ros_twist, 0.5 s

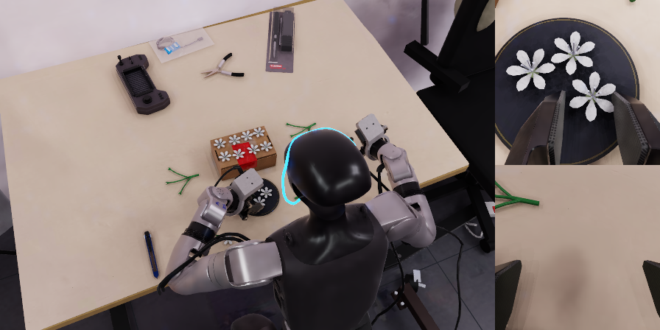R 336 -288 43, 91 13 -40, 22 -95 20, 82. L 246 27 18, 14 -69 -71, -98 -20 0, 33. Camera -301 267 1070, 52 -20 -83, -36 -93 0

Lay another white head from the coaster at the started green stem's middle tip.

right_twist: {linear: {x: 0.000, y: 0.000, z: 0.000}, angular: {x: 0.00, y: 0.00, z: 0.00}}
right_gripper: {position: 0.082}
left_twist: {linear: {x: 0.000, y: 0.000, z: 0.000}, angular: {x: 0.00, y: 0.00, z: 0.00}}
left_gripper: {position: 0.032}
